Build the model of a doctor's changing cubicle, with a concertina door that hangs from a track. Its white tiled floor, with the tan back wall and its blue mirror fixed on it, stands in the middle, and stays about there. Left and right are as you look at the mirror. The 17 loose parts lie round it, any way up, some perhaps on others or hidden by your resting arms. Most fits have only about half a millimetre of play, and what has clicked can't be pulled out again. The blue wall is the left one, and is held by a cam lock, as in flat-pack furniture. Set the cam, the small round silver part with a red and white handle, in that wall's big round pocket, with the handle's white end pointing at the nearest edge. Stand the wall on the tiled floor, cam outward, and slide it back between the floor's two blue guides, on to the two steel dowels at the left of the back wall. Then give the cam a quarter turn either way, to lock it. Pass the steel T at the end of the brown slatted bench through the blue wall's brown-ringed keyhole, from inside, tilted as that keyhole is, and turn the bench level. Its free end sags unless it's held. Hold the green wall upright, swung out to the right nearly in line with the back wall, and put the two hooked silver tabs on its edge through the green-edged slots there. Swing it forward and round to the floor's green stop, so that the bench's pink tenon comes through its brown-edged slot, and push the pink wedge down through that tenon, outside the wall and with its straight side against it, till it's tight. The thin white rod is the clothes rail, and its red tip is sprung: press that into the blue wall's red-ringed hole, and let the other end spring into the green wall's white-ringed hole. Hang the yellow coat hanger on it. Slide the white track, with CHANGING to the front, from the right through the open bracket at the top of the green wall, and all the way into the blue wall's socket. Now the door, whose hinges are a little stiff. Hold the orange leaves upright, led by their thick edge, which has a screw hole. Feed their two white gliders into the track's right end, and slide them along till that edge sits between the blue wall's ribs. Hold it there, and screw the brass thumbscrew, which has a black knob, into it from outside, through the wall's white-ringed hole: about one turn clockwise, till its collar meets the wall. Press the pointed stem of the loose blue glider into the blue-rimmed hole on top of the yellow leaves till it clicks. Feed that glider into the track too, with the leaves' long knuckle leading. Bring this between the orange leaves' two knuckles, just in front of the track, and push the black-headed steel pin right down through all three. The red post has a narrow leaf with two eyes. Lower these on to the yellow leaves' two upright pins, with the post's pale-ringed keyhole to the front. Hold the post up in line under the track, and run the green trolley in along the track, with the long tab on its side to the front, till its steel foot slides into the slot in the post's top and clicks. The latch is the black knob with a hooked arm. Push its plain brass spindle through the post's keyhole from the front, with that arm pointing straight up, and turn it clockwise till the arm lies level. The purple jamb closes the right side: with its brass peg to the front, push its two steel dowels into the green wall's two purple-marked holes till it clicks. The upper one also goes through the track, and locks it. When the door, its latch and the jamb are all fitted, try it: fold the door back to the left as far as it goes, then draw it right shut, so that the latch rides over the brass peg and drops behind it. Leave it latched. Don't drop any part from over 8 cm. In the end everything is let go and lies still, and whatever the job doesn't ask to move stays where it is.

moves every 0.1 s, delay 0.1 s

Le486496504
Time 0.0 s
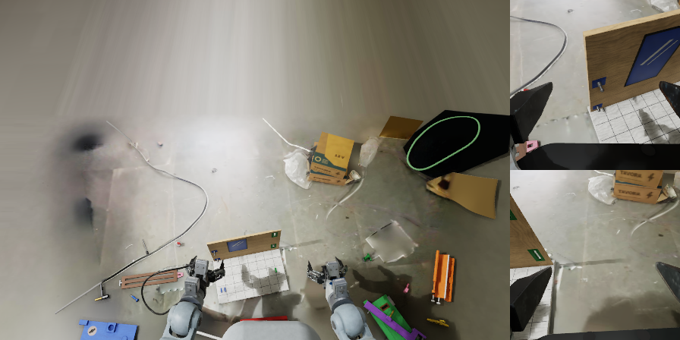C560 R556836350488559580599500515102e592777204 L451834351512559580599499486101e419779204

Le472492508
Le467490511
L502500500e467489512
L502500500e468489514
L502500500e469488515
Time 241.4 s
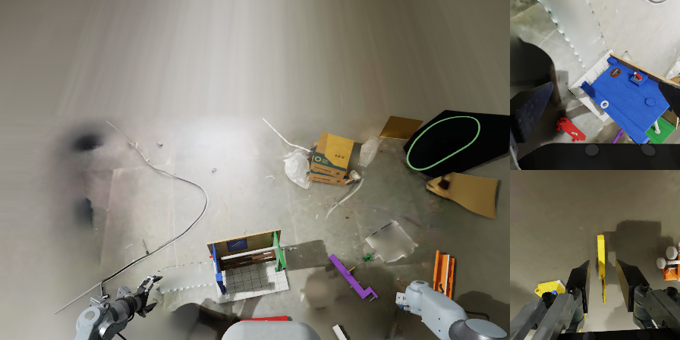C560 R670886300547587487530498595028e634741264 L409830320535581547525443579100e381737199

R507508499
R505508499
R504507499
R503505499
R503504499
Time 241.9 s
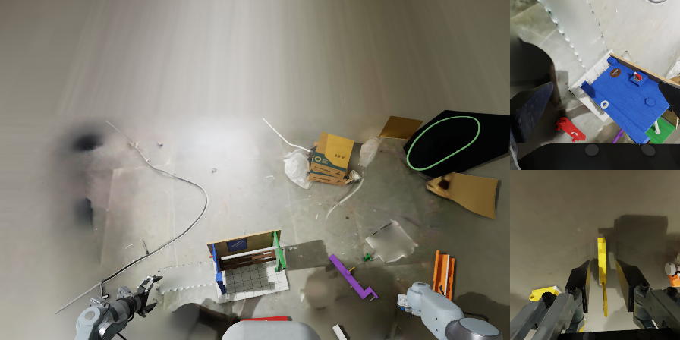C560 R673889300547587487530498595028e632744265 L409830320535581547525443579100e381737199

R503504499
R503504499
R503504500
R502503500500500500473
R500501500500500501473
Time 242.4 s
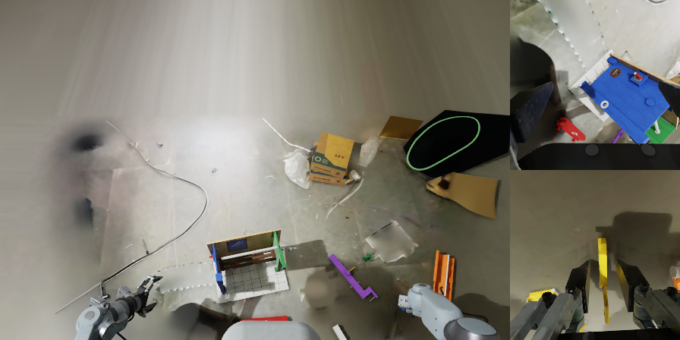C560 R674891299547587487530498595018e632746265 L409830320535581547525443579100e381737199

R500500500500500501483
R500500500500500500494
R500500500500500500495
R500500500500500500495
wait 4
R500487500
R500473500
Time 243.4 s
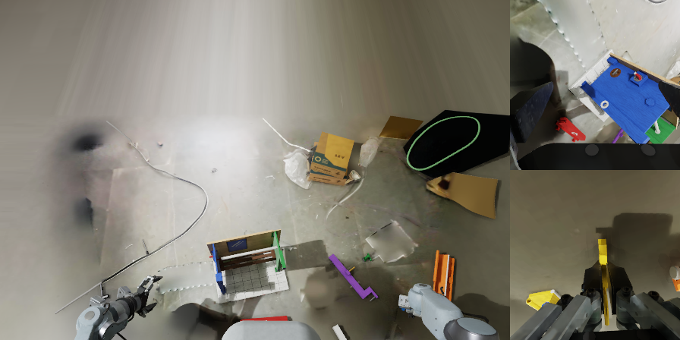C560 R673890299547587487530499595006e633744264 L409830320535581547525443579100e381737199

R488473506500495502495
R472482510499489505494
R460491510498486506494
R460493510497486506494
R463494508497488505494
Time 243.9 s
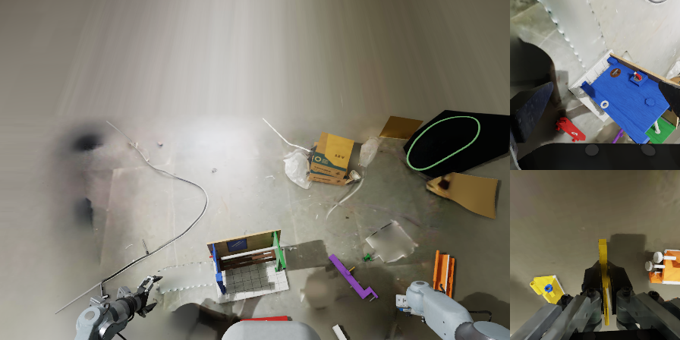C560 R662881303543590492514502599006e637735262 L409830320535581547525443579100e381737199

R465494509499488504494
R464494508499487503494
R462494507498487504494
R475496505499492503494
R477495505499493502494
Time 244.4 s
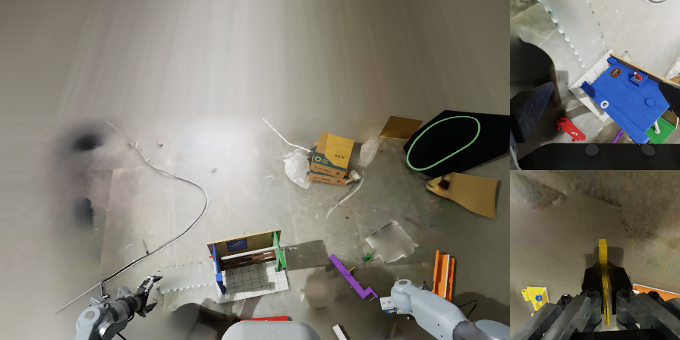C560 R646878307538592498494504600006e637733262 L409830320535581547525443579100e381737199

R472493506499490501494
R462493508499488502494
R472496505499492502494
R473496505500492502494
R469494506500489501494
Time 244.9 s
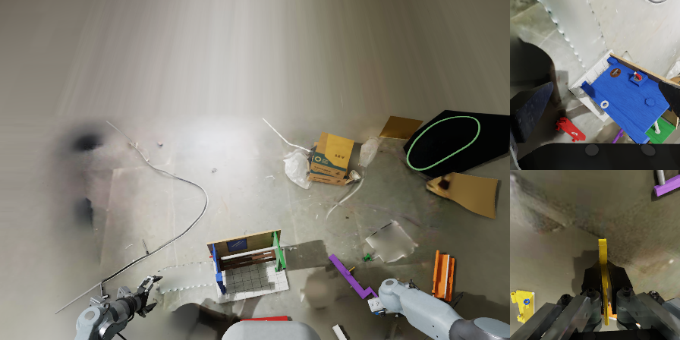C560 R634875311537593503478505597007e637733264 L409830320535581547525443579100e381737199

R462493506499488502494
R473496505499492502494
R474496505500492501494
R469494505500489500494e498506501
R459493506500488502494e497508502
